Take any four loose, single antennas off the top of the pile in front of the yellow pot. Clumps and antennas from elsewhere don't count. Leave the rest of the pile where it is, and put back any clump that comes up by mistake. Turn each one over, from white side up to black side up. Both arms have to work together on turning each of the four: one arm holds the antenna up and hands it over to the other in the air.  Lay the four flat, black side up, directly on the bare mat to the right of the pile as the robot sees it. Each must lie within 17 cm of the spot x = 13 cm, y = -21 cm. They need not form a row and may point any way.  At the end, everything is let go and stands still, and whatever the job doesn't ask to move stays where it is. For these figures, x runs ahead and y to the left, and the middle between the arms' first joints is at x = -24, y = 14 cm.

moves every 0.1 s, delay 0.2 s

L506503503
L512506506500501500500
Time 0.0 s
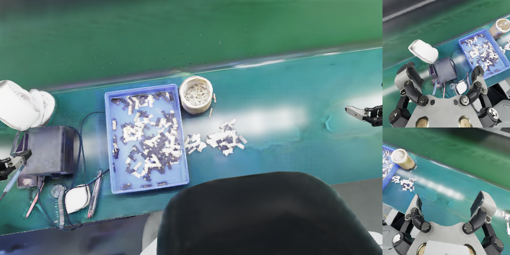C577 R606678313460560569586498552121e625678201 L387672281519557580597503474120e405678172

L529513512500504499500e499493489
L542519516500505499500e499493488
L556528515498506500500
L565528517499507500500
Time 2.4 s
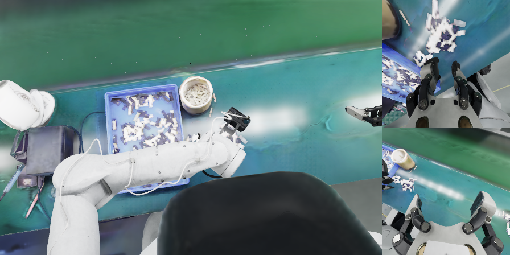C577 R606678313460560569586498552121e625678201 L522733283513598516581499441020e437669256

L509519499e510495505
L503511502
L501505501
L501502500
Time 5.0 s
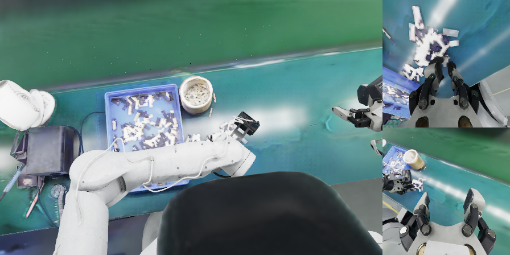C577 R591689310443559557578518560073e627675200 L530737286519595526572504431010e441667258

R459532491488492510479 L511484521523520493500
R459532491487492508469 L511487520523521493500
R458532490487491508479 L511489520523521493500
R459531491486491507470 L508492517521519494500
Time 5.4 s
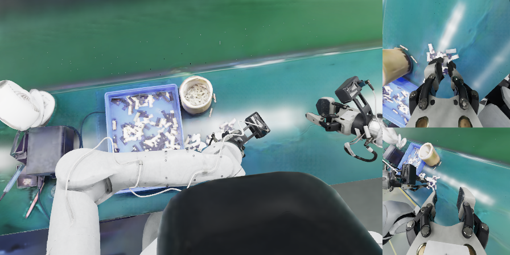C577 R576701306431559541569537563041e628674204 L535731294538581545553521418010e435665258

R459531492486491506479e508493532 L507493514520517494500
R462528494486491504488 L505495511516514495500
R465527494485491503500 L503497509512511497500
R471521497487492502500 L501497509508507498500
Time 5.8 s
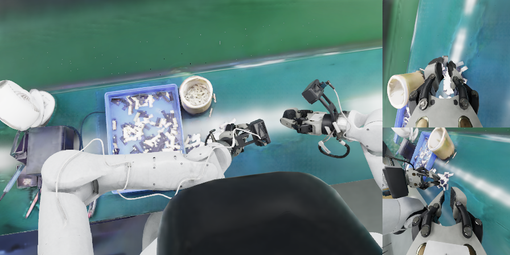C577 R559713303421558520556555561011e630674215 L539728300558562553535540415010e429664257

R476516499490494502500 L500498506505504499500
R484509501494496502500 L500499504503501500500
R489505502497498501500 L500499502
R495502502 L500499502
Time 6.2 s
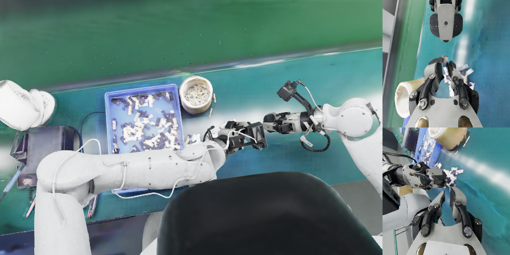C577 R549720301418558503549566557011e628676225 L540727302563557553529546416010e427663257

Re502497503 L500498501
Re503496502 L501498501
L501498501
hold
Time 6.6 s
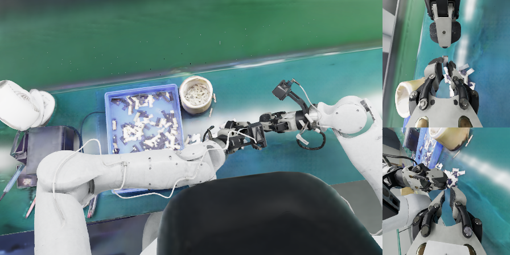C577 R548721302418558503549567557011e627677227 L540727303563557554530547417010e427663257

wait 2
R495502498
R490505497
R486508497
R486509499
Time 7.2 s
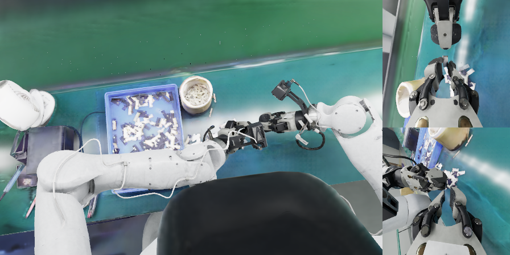C577 R546722301418558503549566557011e626678227 L540727303562556554530547417010e427663257

R490506500
R494503500
R496501500499500500489
R497500499500500500490
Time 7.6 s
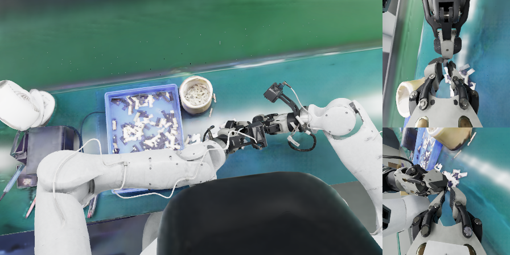C577 R543725301419558502549566556007e624680228 L540727303562557554530547417010e427663257

hold
hold
hold
hold
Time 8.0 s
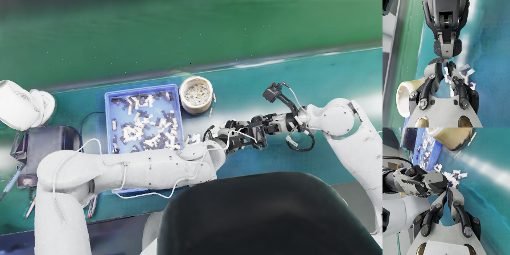C577 R543725301419558503549566557001e624680228 L540727303562556554530547417010e427663257

L500500500500500499514
R500499500 L500500500500500499509
R506496500505496500500 L499501500500500500505
R512494500510493500500 L498502500
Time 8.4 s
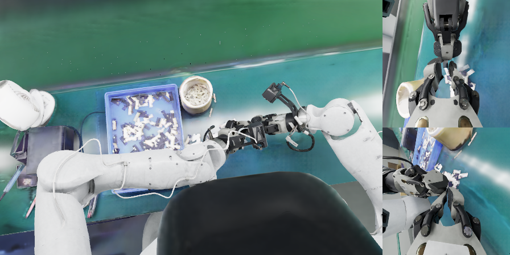C577 R542725301418558503549566557001e625679227 L540726303563556554530547417020e427663257

R524493499525484499500 L498504499496497502500
R532492497537476498500 L498505497492495504500
R537497495542473497500 L501505493486491506521
R537502495544472497500 L502507492481487509521
